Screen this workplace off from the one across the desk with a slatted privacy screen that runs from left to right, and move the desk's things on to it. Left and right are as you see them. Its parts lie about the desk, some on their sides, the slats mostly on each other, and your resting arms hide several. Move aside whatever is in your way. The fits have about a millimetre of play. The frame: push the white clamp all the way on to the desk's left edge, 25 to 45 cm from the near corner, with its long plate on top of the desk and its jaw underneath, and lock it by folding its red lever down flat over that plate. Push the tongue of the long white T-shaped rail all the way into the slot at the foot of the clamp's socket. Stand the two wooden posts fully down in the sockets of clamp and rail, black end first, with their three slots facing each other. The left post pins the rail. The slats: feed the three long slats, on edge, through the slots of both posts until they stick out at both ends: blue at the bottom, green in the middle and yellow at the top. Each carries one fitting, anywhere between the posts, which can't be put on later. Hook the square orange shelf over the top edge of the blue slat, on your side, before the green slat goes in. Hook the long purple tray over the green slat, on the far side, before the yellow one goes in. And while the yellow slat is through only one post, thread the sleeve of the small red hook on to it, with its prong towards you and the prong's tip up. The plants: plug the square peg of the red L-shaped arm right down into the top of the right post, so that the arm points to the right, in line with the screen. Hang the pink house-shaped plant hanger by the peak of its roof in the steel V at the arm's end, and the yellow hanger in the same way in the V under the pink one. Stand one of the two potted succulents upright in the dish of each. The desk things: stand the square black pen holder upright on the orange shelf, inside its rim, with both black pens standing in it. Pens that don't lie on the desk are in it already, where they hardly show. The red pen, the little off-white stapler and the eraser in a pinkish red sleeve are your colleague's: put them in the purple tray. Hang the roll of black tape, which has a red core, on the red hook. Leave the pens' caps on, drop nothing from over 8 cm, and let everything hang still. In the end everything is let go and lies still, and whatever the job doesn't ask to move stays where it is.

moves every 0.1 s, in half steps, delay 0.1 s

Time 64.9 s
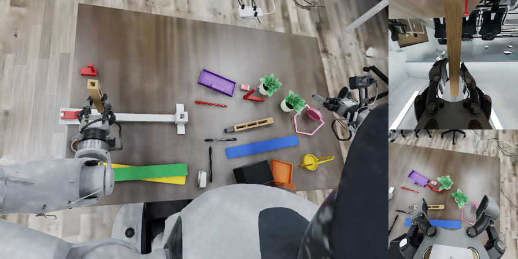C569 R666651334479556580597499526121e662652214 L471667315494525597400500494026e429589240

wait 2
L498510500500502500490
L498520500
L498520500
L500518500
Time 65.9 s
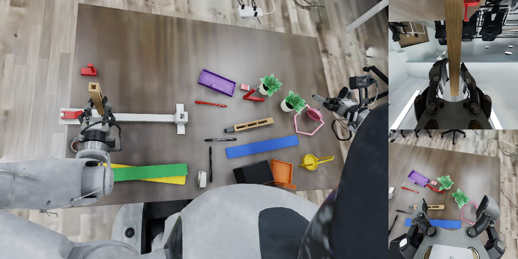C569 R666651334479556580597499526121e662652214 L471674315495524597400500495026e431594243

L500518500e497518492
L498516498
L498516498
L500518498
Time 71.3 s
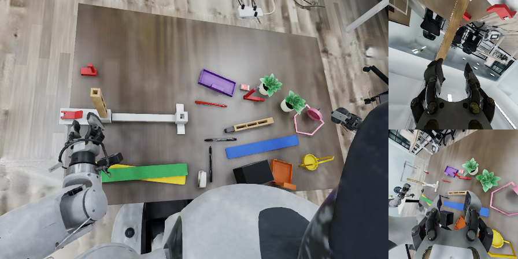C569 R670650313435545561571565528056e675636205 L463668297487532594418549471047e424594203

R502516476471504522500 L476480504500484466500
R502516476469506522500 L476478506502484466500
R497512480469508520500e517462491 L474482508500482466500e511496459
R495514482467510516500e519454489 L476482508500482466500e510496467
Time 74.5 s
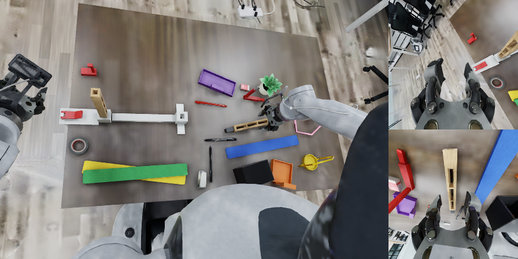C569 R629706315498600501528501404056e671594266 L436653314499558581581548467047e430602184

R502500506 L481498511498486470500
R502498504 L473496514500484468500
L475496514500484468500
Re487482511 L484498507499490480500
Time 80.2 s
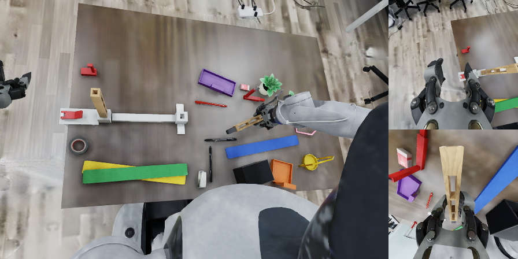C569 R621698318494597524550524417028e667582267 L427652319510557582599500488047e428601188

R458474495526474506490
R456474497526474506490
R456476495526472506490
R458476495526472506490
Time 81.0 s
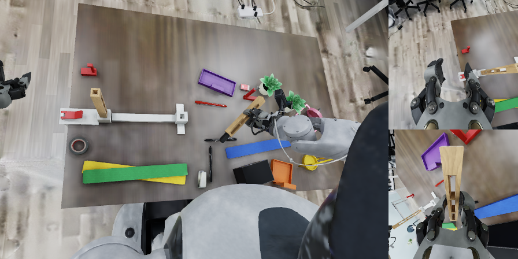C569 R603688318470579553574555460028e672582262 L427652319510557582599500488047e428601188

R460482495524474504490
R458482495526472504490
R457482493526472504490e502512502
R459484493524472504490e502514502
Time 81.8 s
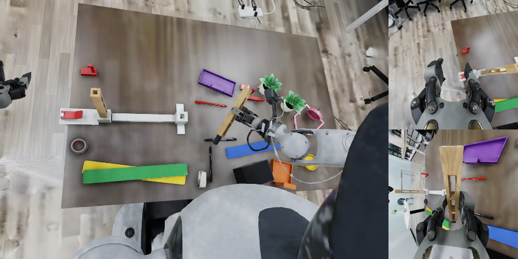C569 R585678318439550562573565520028e670585265 L427652319510557582599500488047e428601188

R460486497526472504490
R458486497526472504490
R458484497526472504490
R458484497526472504490
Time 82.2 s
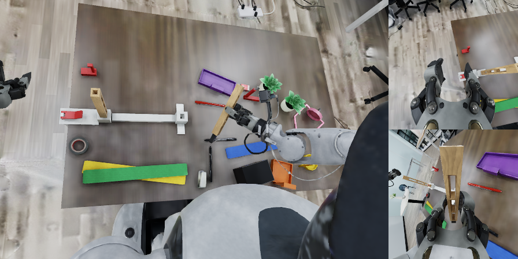C569 R578675318427537558566561543028e667587268 L427652319510557582599500488047e428601188

R458484499526472504490
R458486499526472504490
R458486499526472504490
R458486497526472504490
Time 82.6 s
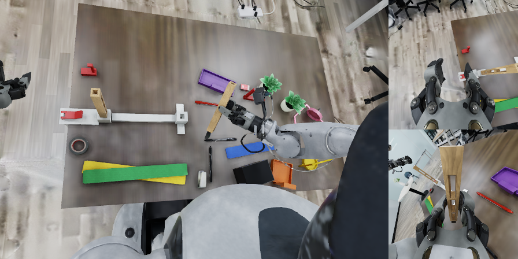C569 R569671318416524548553552567028e663589273 L427652319510557582599500488047e428601188

R456484497528472504490
R456484497528472504490
R456486497526470504490
R456486499526470504490
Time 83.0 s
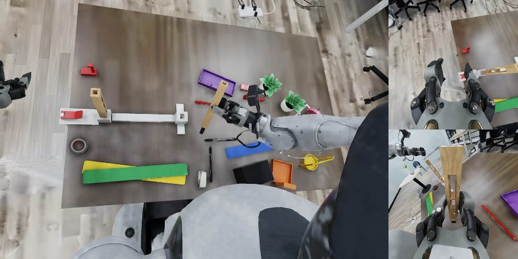C569 R560666317406511531533536587028e656592279 L427652319510557582599500488047e428601188

R456486499528472504490
R456486499528472504490
R456488497526472504490
R456488499526472504490e440504530
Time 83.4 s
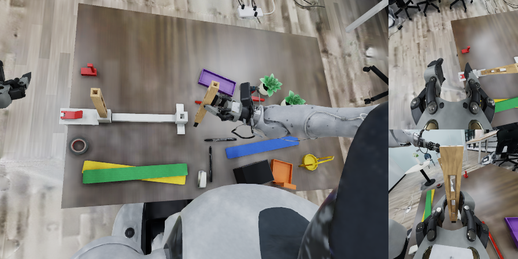C569 R552663317401503513514518597028e648594283 L427652319510557582599500488047e428601188

R458492497526472504490e438502528
R462496495522474500490
R470498496516482501490
R478504500510488503490
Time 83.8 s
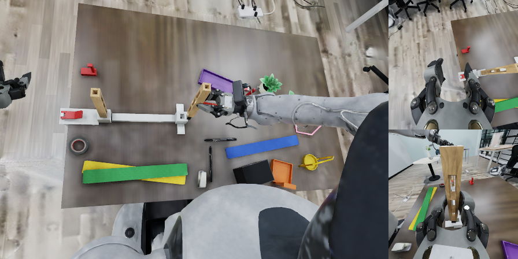C569 R546662316400501499499504600028e640596287 L427652319510557582599500488047e428601188

R488514497506492502490e465508510
R492518497504496500490e467504510
R490518497504496498490
R490514499504496500490
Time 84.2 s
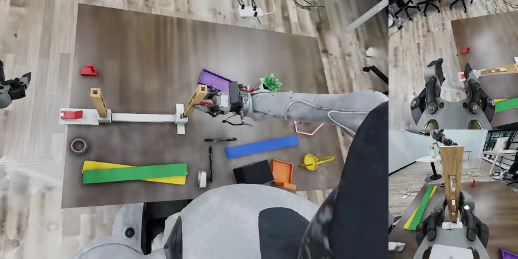C569 R544664316400501496496500600028e635597289 L427652319510557582599500488047e428601188

R492514497504494502490
R494510496
R496504498
hold
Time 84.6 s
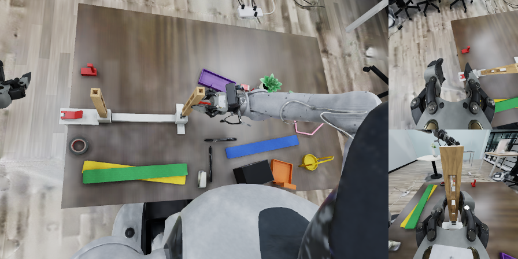C569 R543666316400500493493498600028e633600289 L427652319510557582599500488047e428601188

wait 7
R500510502
R502518502502502498490
R502522500
R500518500
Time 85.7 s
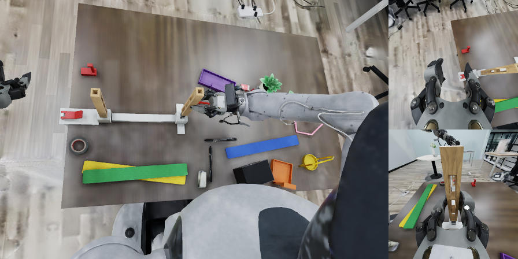C569 R543669316400501494494498600028e633602289 L427652319510557582599500488047e428601188

R500518500
R500518500
R502524500e482514503
R500528500e480518503
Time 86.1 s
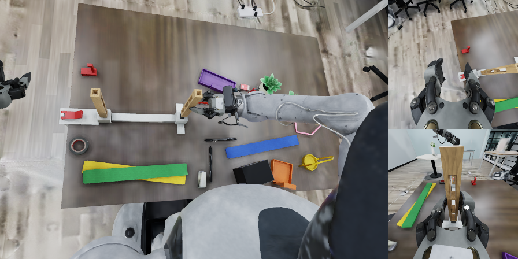C569 R543672316400500494494498600028e631604289 L427652319510557582599500488047e428601188

R500522500
R500518500
R502516500
R502518500
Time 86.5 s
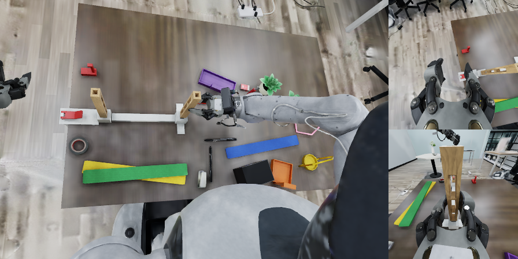C569 R543676316400501494494498600028e629607289 L427652319510557582599500488047e428601188

R500514500
R500514498
R500516500
R500518498
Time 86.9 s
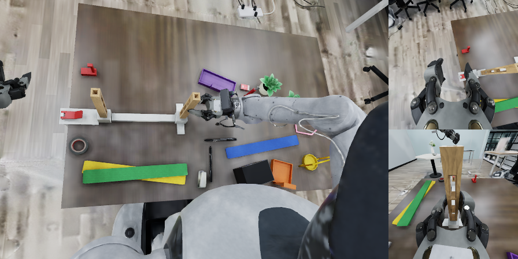C569 R543678317400500495495498600028e625608290 L427652319510557582599500488047e428601188

R500514496
R500508496
hold
hold
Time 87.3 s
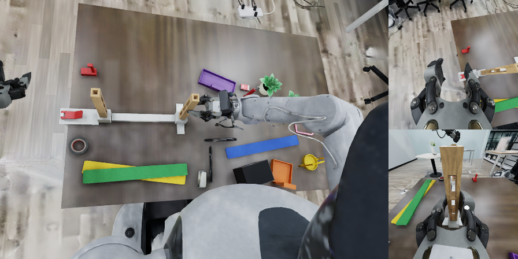C569 R543679316400500494494498600028e621608290 L427652319510557582599500488047e428601188

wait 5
R502502500500500498522
R502502500500500498522
R500502500500500500519
hold
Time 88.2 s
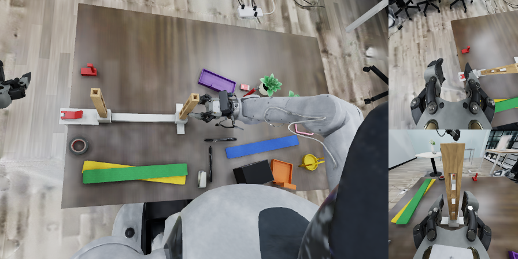C569 R544680316400502494494498600048e621608290 L427652319510557582599500488047e428601188

hold
hold
hold
hold
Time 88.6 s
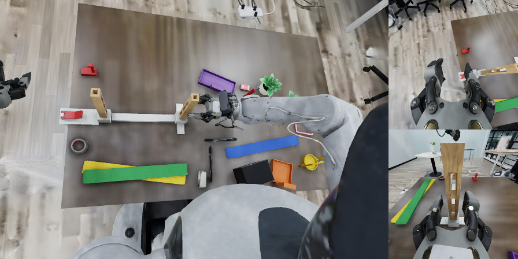C569 R543680316400501494494497600049e621608290 L427652319510557582599500488047e428601188

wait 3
R524498500
R548498503
R565496512491514493500
R565490518485526485500e584448492
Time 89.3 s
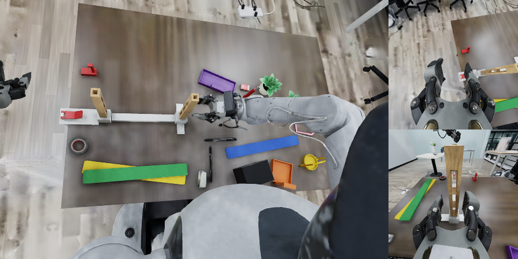C569 R552680317400504499499502600049e627604289 L427652319510557582599500488047e428601188

R561484518485530483500e589438486
R558476522485532487500
R553482518483532485491
R553488514483532483491
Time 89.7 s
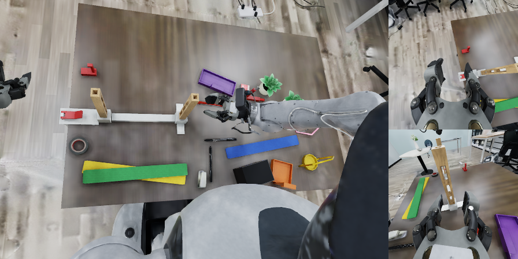C569 R563677321404517520523512597044e639592287 L427652319510557582599500488047e428601188

R553488512485530483494
R551488510485530483500
R551490510485530483500
R551490508483530485500
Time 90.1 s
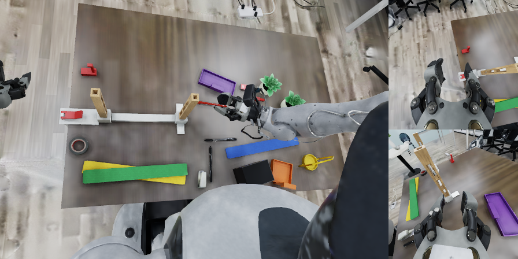C569 R571676323412530536542518589041e645583283 L427652319510557582599500488047e428601188

R551492510483530485500e538454469
R551492510485530483500e536456467
R551490512485532485500
R549492511485530485500
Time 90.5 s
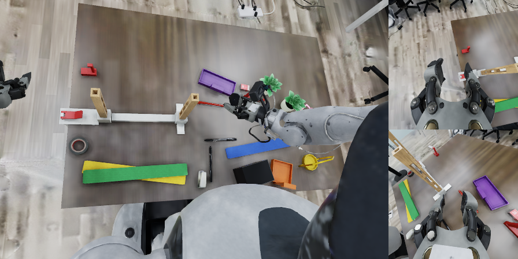C569 R583676326428547551566522572041e650572278 L427652319510557582599500488047e428601188

R549496511485530485500
R549498513485530483500
R547500511483528483500
R545500513483528485500e512474477
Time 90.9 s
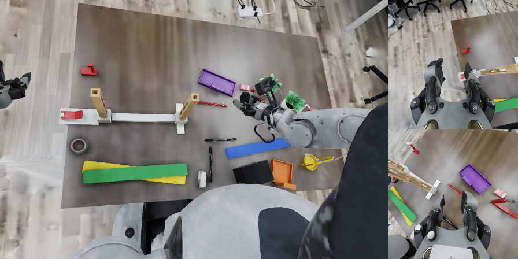C569 R594676329447562558582521553041e651566273 L427652319510557582599500488047e428601188

R547504515485528485500e513482479
R545504515485530485500
R545510517485530483500
R543512519485528485500
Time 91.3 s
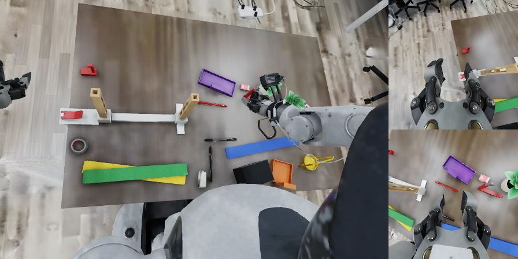C569 R604679332469574560594515530041e651563272 L427652319510557582599500488047e428601188

R546518523485528485500
R546524527485528483500
R544536529485526483500e491524521
R540542529485524485500e492534525
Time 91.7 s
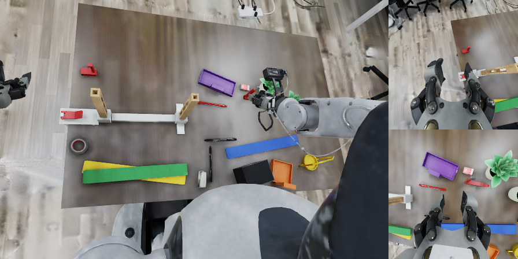C569 R613684337488582556599506512041e648564274 L427652319510557582599500488047e428601188

R527532520489518493500
R515530517496510494500
R511534515496508496500
R509532513496506496500
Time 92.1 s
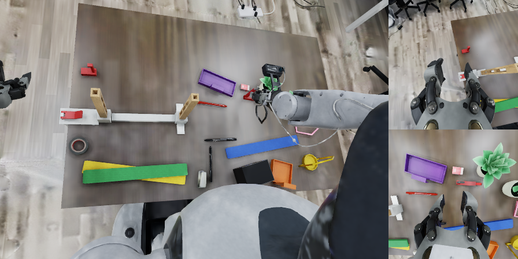C569 R617690341497585553600503501041e647569278 L427652319510557582599500488047e428601188

R509526509496504496500
R507520508
R506518506498504498500
R504514506
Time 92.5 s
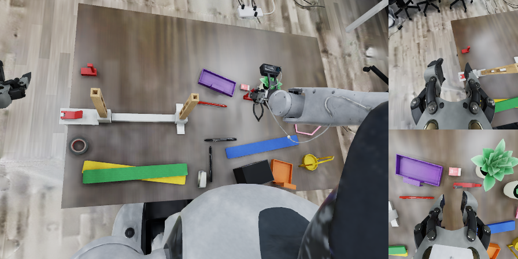C569 R619694343500586551600501498041e645572280 L427653319510557582599500488047e428601188

R502514506
R504514506498502498500
R504514504
R502508502
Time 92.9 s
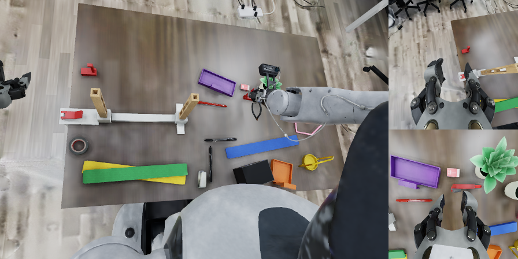C569 R620697345502586550600500497041e644574282 L427653319510557582599500488047e428601188

hold
hold
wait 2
R501514508
R501526514
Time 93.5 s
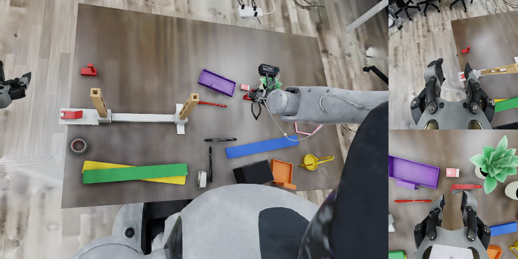C569 R620698345502586550600500497041e643576282 L427653319510557582599500488047e428601188

R501530516
R501530514
R501526514
R501524510
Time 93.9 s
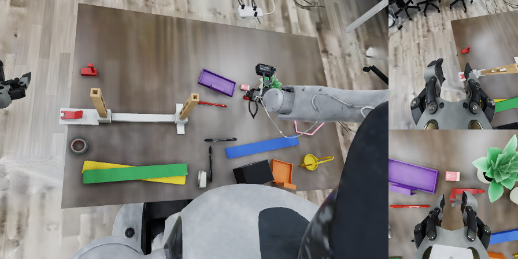C569 R620704349502586550600500497041e641581285 L427653319510557582599500488047e428601188

R501516508
R500512504
R500504502498500498460
R500502500498500498460
